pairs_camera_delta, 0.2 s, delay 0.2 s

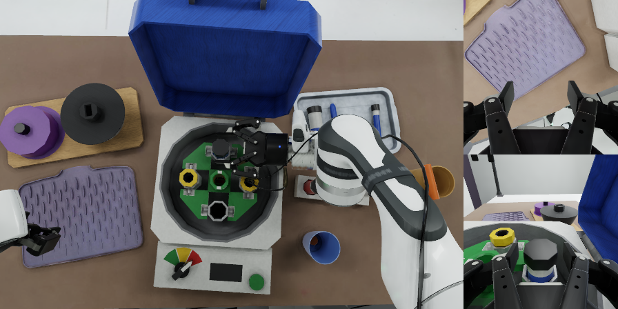R -30 -16 710, -98 -3 22, 7 -99 15, 63. L -362 133 558, -2 17 99, 90 43 -5, 65. Camera 851, 2 -16 -99

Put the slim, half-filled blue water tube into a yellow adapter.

R: position x=+23 y=+3 z=-23 rotation rx=-1.9 ry=+2.1 rz=+0.8 grip=-1 | L: position x=+0 y=+0 z=+0
